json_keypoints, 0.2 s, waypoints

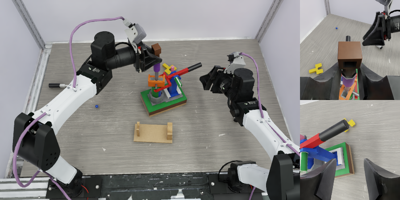R 365 -219 190, 89 31 -33, 17 -90 -39, 45. L 362 -17 332, 35 -94 -6, -94 -35 3, 25. Camera -182 16 959, 51 -1 -86, -3 -100 -1
{"right": {"points": [257.3, -255.5, 229.5, 359.2, -189.3, 203.2, 370.0, -248.4, 177.5]}, "left": {"points": [320.7, 95.1, 340.2, 341.3, -25.0, 333.0, 383.0, -9.6, 331.9]}}

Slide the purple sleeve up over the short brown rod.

{"right": {"points": [230.3, -275.4, 211.6, 340.6, -236.6, 168.9, 335.0, -298.9, 148.5]}, "left": {"points": [321.2, 94.8, 346.3, 348.5, -22.9, 342.9, 376.1, -12.8, 343.2]}}
